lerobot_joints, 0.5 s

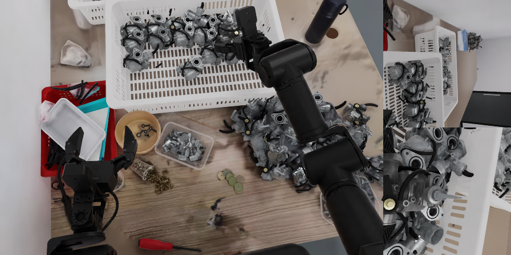R joints -57 -12 21 -55 -25 54 1, 772 -192 100, 73 14 -67, 20 -98 0, 83. L joints 6 9 13 -157 13 69 -10, 481 225 259, 96 -17 -24, -18 -98 -1, 108. Camera 162 69 999, 33 -7 -94, -21 -98 0
{"right_j1.pos": -56.8, "right_j2.pos": -12.3, "right_j3.pos": 21.0, "right_j4.pos": -55.1, "right_j5.pos": -25.3, "right_j6.pos": 53.9, "right_j7.pos": 0.6, "right_grip.pos": 77, "left_j1.pos": 6.0, "left_j2.pos": 9.1, "left_j3.pos": 13.3, "left_j4.pos": -157.1, "left_j5.pos": 13.4, "left_j6.pos": 69.1, "left_j7.pos": -10.4, "left_grip.pos": 100}

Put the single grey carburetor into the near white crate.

{"right_j1.pos": -58.1, "right_j2.pos": -13.1, "right_j3.pos": 25.6, "right_j4.pos": -50.4, "right_j5.pos": -29.6, "right_j6.pos": 49.2, "right_j7.pos": 0.0, "right_grip.pos": 39, "left_j1.pos": 6.0, "left_j2.pos": 9.1, "left_j3.pos": 13.3, "left_j4.pos": -157.1, "left_j5.pos": 13.4, "left_j6.pos": 69.1, "left_j7.pos": -10.4, "left_grip.pos": 100}
